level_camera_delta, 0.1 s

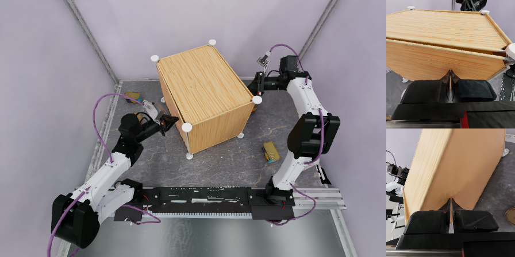R 207 613 527, -91 31 28, 42 65 64, 0. L -95 616 395, 80 5 60, 60 0 -80, 0. Camera 857, -3 87 49, 100 3 0

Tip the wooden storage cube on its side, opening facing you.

R482485481497495504500 L514474493506508497500
